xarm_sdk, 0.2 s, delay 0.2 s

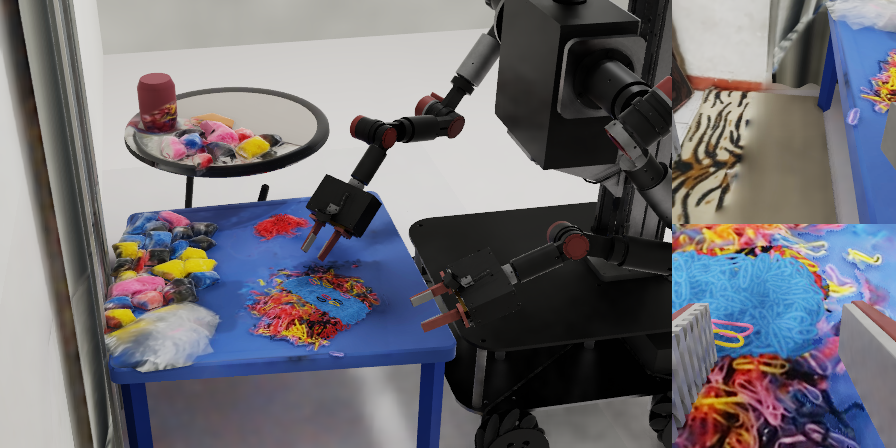R 523 32 67, 63 43 -65, 57 -82 0, 42. L 390 397 141, 93 -1 -37, -1 -100 1, 70. Camera 810 1720 1118, -17 -85 -50, -98 19 0
right.set_servo_cartesian([522.8, 32.1, 66.8, 179.7, -49.4, 35.0])
right.set_gripper_position(511)
left.set_servo_cartesian([390.2, 396.8, 141.1, 179.0, -68.2, 0.3])
left.set_gripper_position(850)

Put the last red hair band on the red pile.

right.set_servo_cartesian([514.3, 122.6, 56.4, 180.4, -48.3, 57.1])
right.set_gripper_position(507)
left.set_servo_cartesian([390.3, 396.8, 141.3, 178.8, -68.1, 0.5])
